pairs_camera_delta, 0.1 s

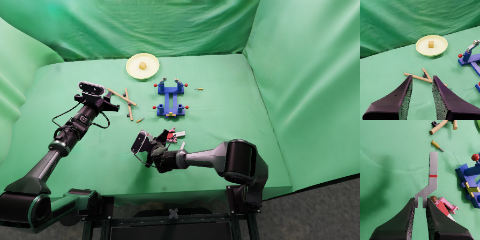R -109 102 859, -23 -13 96, 48 -88 0, 17. L -299 -106 802, 12 -59 80, 96 26 5, 31. Camera 883, 1 -46 -89

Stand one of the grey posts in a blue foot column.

R: position x=+0 y=-37 z=+4 rotation rx=+9.9 ry=+6.1 rz=-21.2 grip=-15 | L: position x=+2 y=+8 z=+1 rotation rx=-10.5 ry=-2.1 rz=-2.8 grip=-1
